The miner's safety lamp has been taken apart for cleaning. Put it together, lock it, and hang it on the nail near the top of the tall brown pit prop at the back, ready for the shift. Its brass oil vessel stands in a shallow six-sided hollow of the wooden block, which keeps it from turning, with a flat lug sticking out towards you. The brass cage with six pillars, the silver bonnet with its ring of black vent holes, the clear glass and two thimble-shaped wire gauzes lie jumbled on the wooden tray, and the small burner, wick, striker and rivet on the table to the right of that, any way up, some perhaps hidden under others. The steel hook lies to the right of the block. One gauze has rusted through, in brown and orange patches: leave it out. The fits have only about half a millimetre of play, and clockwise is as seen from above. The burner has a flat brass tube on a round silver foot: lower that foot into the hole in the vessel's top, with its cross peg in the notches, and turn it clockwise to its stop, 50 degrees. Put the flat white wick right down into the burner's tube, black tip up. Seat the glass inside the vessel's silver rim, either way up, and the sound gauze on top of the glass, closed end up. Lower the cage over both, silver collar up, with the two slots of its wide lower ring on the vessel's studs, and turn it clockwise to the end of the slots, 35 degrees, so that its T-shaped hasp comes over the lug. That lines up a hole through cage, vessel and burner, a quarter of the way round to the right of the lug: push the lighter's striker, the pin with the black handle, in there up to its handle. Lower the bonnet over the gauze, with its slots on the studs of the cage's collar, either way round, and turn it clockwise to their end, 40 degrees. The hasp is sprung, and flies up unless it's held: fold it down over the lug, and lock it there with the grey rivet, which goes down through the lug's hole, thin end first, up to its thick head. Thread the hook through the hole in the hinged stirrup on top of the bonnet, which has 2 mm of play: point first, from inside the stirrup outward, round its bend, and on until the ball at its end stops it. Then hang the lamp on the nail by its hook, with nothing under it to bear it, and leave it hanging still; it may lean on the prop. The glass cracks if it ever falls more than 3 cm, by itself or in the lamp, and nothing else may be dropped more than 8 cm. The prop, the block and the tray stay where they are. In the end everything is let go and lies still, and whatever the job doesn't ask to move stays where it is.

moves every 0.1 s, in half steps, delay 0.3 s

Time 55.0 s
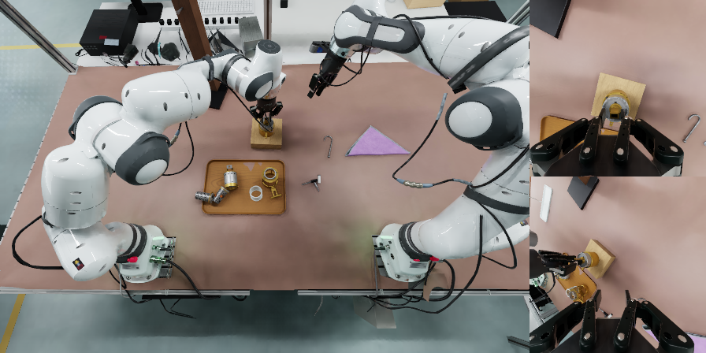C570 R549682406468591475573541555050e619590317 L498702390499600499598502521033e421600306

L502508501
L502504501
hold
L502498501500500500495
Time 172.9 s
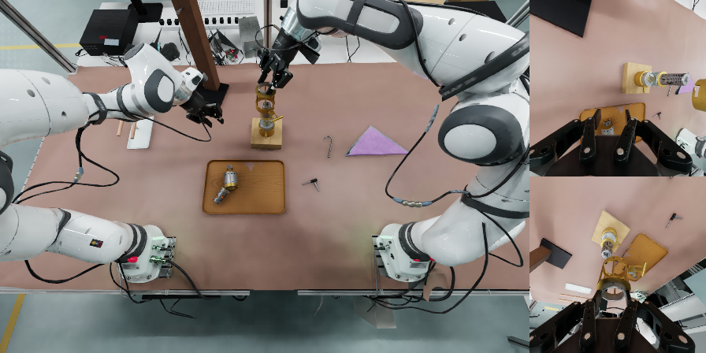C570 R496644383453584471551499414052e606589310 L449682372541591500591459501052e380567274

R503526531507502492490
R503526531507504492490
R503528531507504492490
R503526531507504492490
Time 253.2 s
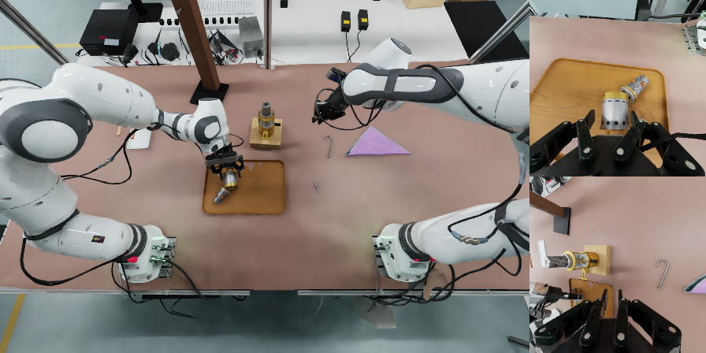C570 R548681373460591499591540501023e624568278 L458726328509586449401501484074e389582307

L493520501503506504500
L492516502503506504500
L491514504503506504500
L491512504504504505500
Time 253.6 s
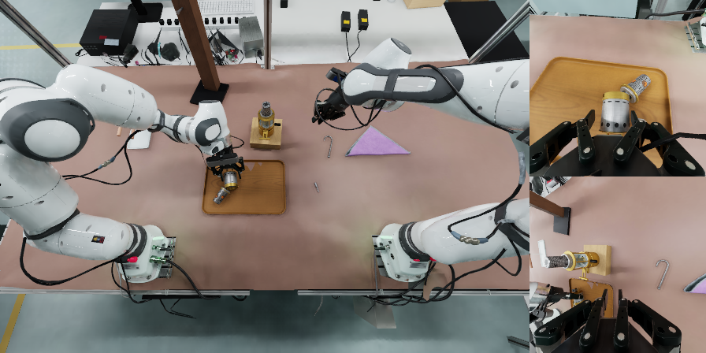C570 R548681373460591499591540501023e624568278 L458728328510586449401502484074e390583308

L491512504504504505500
L491512504503504506500
L492510502502504505500
L494508503
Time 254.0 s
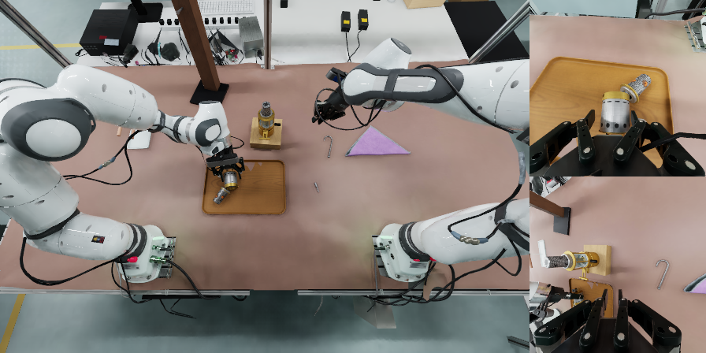C570 R548681373460591499591540501023e624568278 L459729328510586450401502484074e390583308

L498504503
L500502504501500503494
L503500504501498503494
L504498505500498500495
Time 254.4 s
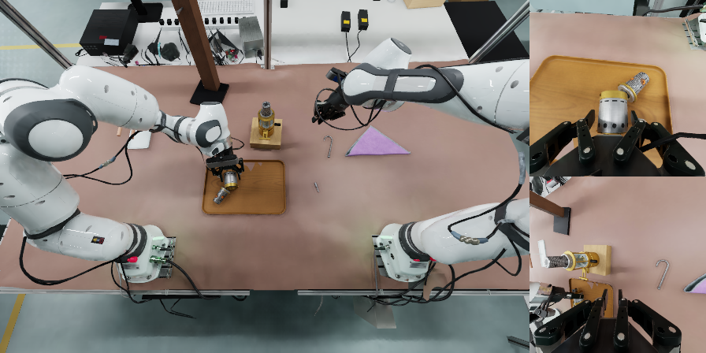C570 R548681373460591499591540501023e624568278 L457730328507586450401501487074e390583308

L505498503
hold
hold
hold
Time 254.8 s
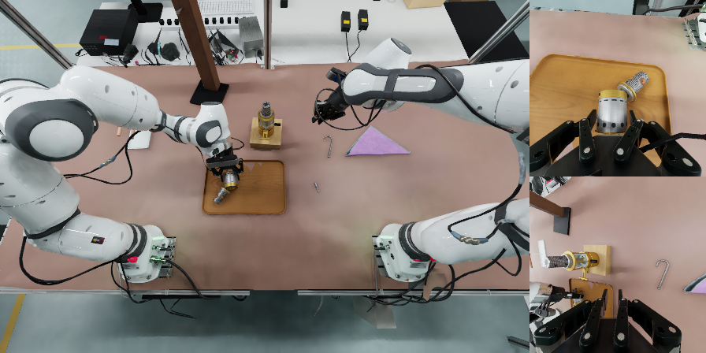C570 R548681373460591499591540501023e624568278 L457730328507587451401500486068e390584308

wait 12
L501498498500500500460
L501498498500500500460
L501498498500500500460
L501500498500500500460
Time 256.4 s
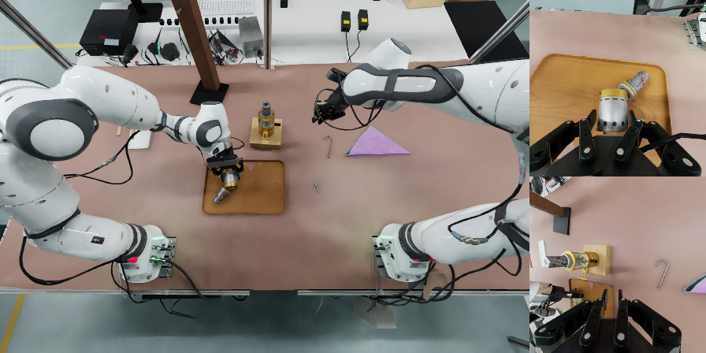C570 R549681373460591499591540501023e624568278 L457730328507587451401500486066e390584309

L501498498500500500460
L501498498500500500460
hold
hold
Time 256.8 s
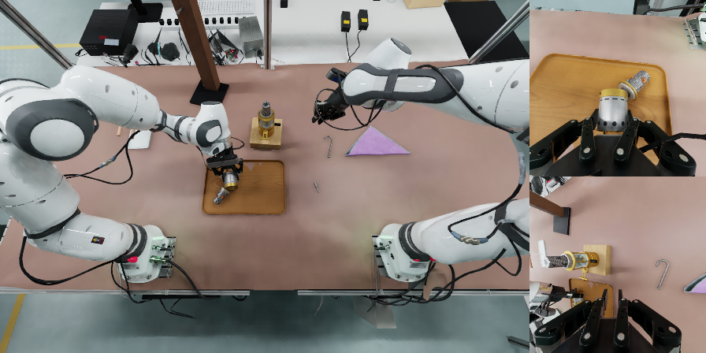C570 R549681373460591499591540501023e624568278 L457730328507587451401500486059e390584309

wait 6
L500496500
L499492502
L501486503
L502480505
L502472508
L504464509
L503454511
L503446511
